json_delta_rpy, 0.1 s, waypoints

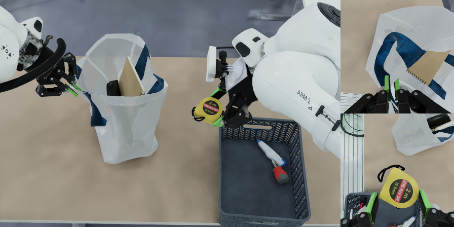R 413 -130 309, 5 50 -86, 100 2 7, 65. L 535 230 228, 9 -43 -90, 66 -65 38, 7. Camera -97 -26 1045, 56 0 -83, 0 -100 0

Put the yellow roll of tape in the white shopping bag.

{"right": {"position": {"x": 22.4, "y": 30.2, "z": 7.5}, "rotation": {"roll": 0.0, "pitch": -1.9, "yaw": -3.4}, "grip": 0.32}, "left": {"position": {"x": 0.0, "y": 0.0, "z": 0.2}, "rotation": {"roll": 0.0, "pitch": -0.1, "yaw": 0.0}, "grip": 0.00}}
